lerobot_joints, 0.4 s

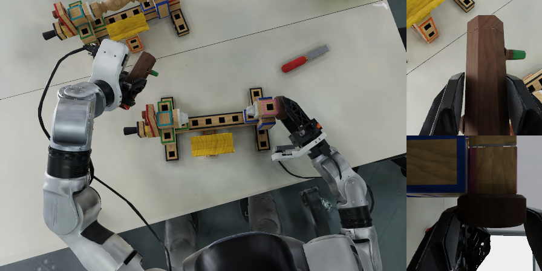R joints 10 -33 -12 -16 -54 -27 -1, 294 -180 113, 92 39 0, 0 0 100, 51. L joints -93 53 -51 31 -61 71 -34, 402 113 179, 43 -48 -77, -60 -78 16, 34. Camera 146 32 834, 16 -4 -99, -22 -98 0
{"right_j1.pos": 10.3, "right_j2.pos": -32.8, "right_j3.pos": -11.8, "right_j4.pos": -15.7, "right_j5.pos": -54.4, "right_j6.pos": -27.4, "right_j7.pos": -0.6, "right_grip.pos": 62, "left_j1.pos": -92.6, "left_j2.pos": 53.3, "left_j3.pos": -51.0, "left_j4.pos": 31.3, "left_j5.pos": -61.2, "left_j6.pos": 71.2, "left_j7.pos": -34.3, "left_grip.pos": 42}

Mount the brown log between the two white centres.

{"right_j1.pos": 10.3, "right_j2.pos": -32.8, "right_j3.pos": -11.8, "right_j4.pos": -15.7, "right_j5.pos": -54.4, "right_j6.pos": -27.4, "right_j7.pos": -0.6, "right_grip.pos": 11, "left_j1.pos": -97.3, "left_j2.pos": 48.7, "left_j3.pos": -60.3, "left_j4.pos": 34.0, "left_j5.pos": -53.9, "left_j6.pos": 61.2, "left_j7.pos": -55.9, "left_grip.pos": 0}
